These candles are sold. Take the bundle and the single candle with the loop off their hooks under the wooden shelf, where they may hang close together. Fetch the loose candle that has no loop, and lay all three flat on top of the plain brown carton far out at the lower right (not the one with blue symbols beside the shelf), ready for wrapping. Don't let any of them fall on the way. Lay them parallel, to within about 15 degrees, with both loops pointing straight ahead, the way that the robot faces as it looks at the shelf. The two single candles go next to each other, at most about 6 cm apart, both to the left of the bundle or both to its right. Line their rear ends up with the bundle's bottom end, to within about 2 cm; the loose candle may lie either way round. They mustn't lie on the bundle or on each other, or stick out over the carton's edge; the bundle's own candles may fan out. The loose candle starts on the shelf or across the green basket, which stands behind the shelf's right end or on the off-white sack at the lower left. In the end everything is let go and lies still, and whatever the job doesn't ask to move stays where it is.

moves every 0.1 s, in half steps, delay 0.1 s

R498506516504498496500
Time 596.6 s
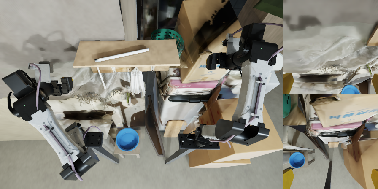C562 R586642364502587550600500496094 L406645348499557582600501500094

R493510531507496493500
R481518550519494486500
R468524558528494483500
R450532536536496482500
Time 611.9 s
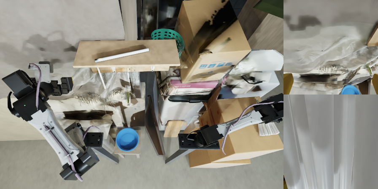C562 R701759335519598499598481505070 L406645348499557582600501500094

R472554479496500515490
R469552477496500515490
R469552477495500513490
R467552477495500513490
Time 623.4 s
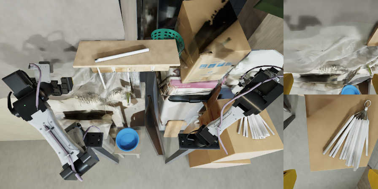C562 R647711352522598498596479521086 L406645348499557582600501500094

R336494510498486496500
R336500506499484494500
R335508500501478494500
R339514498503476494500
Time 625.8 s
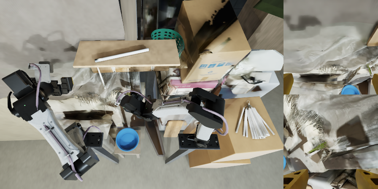C562 R475697352461557572544443569055 L406645348499557582600501500094

R389444530528536555493
R406444543529542559495
R437448553525550562494
R464456556521554560500
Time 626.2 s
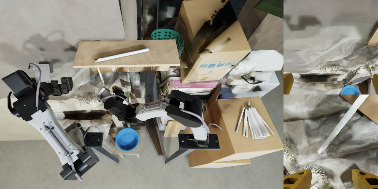C562 R452684357456528585571453552047 L406645348499557582600501500094

R487466548515554559500
R500470536513552561500
R504480504506540554500
R503492473503530546500
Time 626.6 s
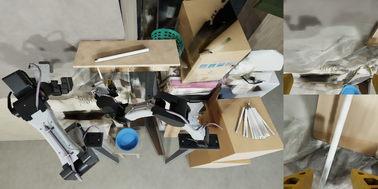C562 R447674364472505596594479528044 L406645348499557582600501500094

R500502460500518534500
R496510462498510522500
R500518482497508512500
R502522496499506506500
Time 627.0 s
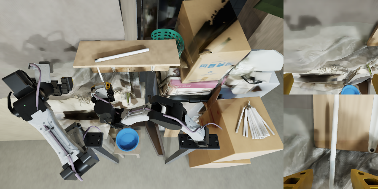C562 R446670358479499598598496521044 L406645348499557582600501500094

R502524500
R500524500
R498526500
R498526500
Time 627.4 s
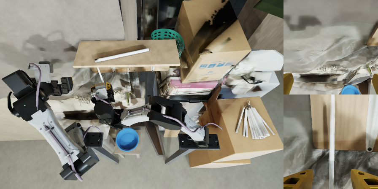C562 R447670358481499598598499519044 L406645348499557582600501500094

R498520500
R498510500
hold
hold
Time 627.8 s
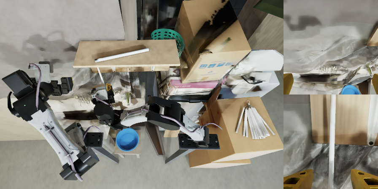C562 R447673358481499598598498519044 L406645348499557582600501500094

hold
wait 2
R498508504
R497520508
R494546521498500502500
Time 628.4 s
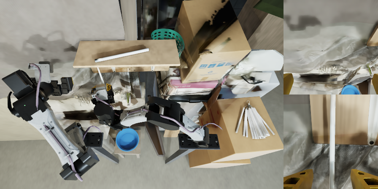C562 R446673358482499598598499518044 L406645348499557582600501500094

R492566535
R489566549498498502495
R491554565498500502495
R492526569500498502494
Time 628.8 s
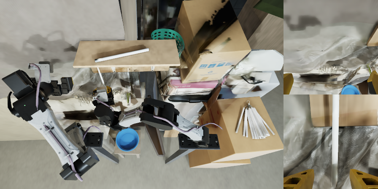C562 R445684361482500598598500518041 L406645348499557582600501500094

R491504561
R491496545
R492496533
R494502523500496498495
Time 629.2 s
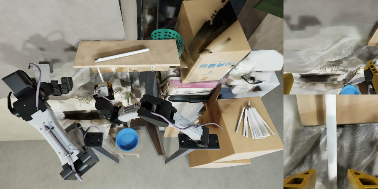C562 R444685369483499599599502517037 L406645348499557582600501500094

R496506517500496496495
R498506514500496496490
R500506514500498496490
R502506514500498496490
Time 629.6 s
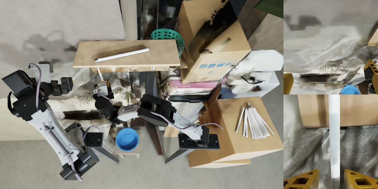C562 R443685370482499598598503518026 L406645348499557582600501500094

R502506514500498496490
R502506514500498496490
R501506508500498496491
R500504502500498498493
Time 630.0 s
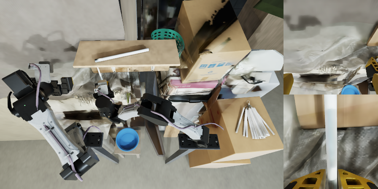C562 R443685372482499598598502518012 L406645348499557582600501500094

R500504498500500498495
R500504498500500498495
R500504498500500498495
R500494498500500498505
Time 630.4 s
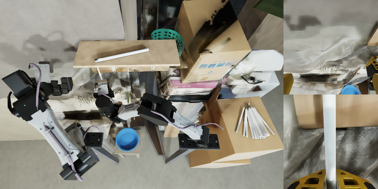C562 R443685372482499598598502518009 L406645348499557582600501500094

R500486498
R500476498
R500466498
R502466498
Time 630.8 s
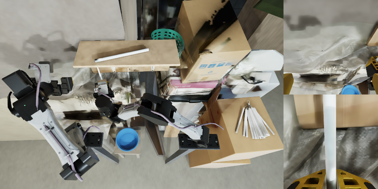C562 R443685372482500598598502518009 L406645348499557582600501500094

R502466498
R502468498
R502468498
R502468498
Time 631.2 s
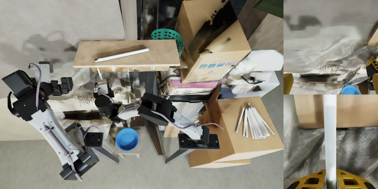C562 R443685372482500598598501518009 L406645348499557582600501500094

R502470500
R500472498
R502476500
R502484500
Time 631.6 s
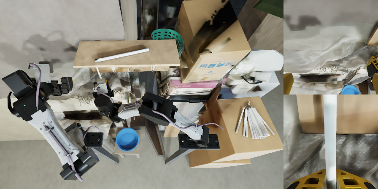C562 R443683372481500598598499519009 L406645348499557582600501500094

R500492500
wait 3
R502500498
R506502495
R506502477
R506502461
